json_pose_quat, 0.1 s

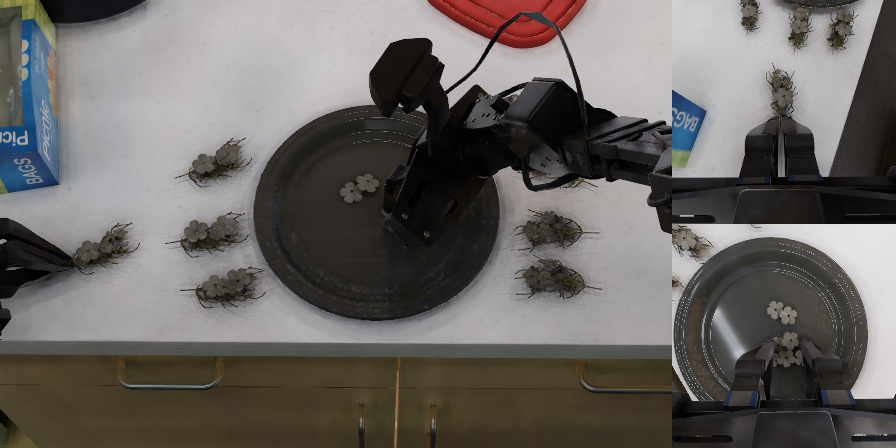R 488 -14 20, 26 47 -85, 88 -48 1, 29. L 415 294 16, 30 -68 -66, -92 -40 0, 3. Camera -1 -1 852, 48 5 -88, 3 -100 -4
{"right": {"position": [0.488, -0.014, 0.020], "rotation": [0.139, -0.827, -0.489, -0.241], "gripper": 0.029}, "left": {"position": [0.415, 0.294, 0.016], "rotation": [0.222, 0.764, -0.499, 0.344], "gripper": 0.003}}

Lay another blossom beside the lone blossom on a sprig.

{"right": {"position": [0.491, -0.013, 0.018], "rotation": [0.137, -0.825, -0.491, -0.244]}, "left": {"gripper": 0.000}}
